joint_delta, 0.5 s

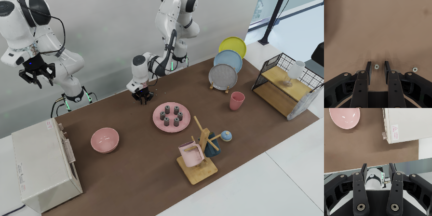R joints 11 -38 -17 -115 -11 78 7, 318 -501 411, 0 0 -100, -16 -99 0, 44. L joints -33 13 -29 -125 9 137 -32, 305 -47 14, -1 1 -100, -52 -85 0, 25. Camera 1169 -395 1100, -55 31 -78, 49 87 0

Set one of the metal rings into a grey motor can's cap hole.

R500500500500500500500499 L497496505488502517498501
